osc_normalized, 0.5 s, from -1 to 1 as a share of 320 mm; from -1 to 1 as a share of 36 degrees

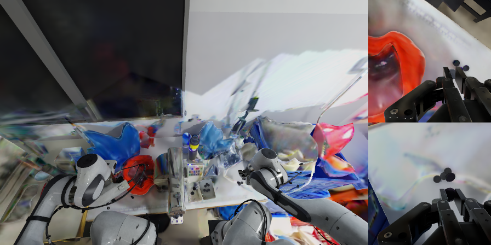R 303 -408 93, 0 0 -100, 13 99 1, 18. L 183 380 206, -5 1 -100, -65 76 4, 14. Camera -52 35 1065, 65 -3 -76, 0 -100 3

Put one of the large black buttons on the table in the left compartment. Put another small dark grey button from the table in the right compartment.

[0.000, 0.000, 0.000, 0.000, 0.000, 0.000, 1.00, 0.002, -0.323, 0.298, -0.009, 0.068, -0.120, 0.99]
